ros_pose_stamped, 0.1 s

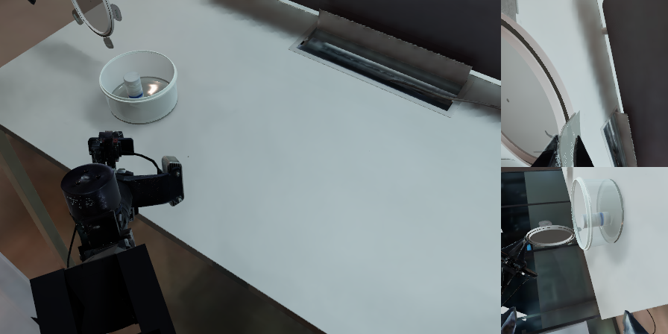R 280 91 151, 69 68 -25, -25 -10 -96, 67. L 530 461 220, 80 0 -60, 58 -20 79, 9. Camera 4 -390 748, 50 39 -77, 62 -78 0
right_pose: {position: {x: 0.2804, y: 0.0914, z: 0.1508}, orientation: {x: -0.713, y: 0.343, z: -0.206, w: 0.575}}
right_gripper: {position: 0.0671}
left_pose: {position: {x: 0.5296, y: 0.4605, z: 0.2202}, orientation: {x: 0.691, y: 0.566, z: 0.347, w: 0.286}}
left_gripper: {position: 0.0091}

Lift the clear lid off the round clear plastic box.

right_pose: {position: {x: 0.2804, y: 0.0914, z: 0.1510}, orientation: {x: -0.713, y: 0.343, z: -0.206, w: 0.576}}
right_gripper: {position: 0.0668}
left_pose: {position: {x: 0.5192, y: 0.4777, z: 0.1972}, orientation: {x: 0.701, y: 0.567, z: 0.347, w: 0.259}}
left_gripper: {position: 0.0000}
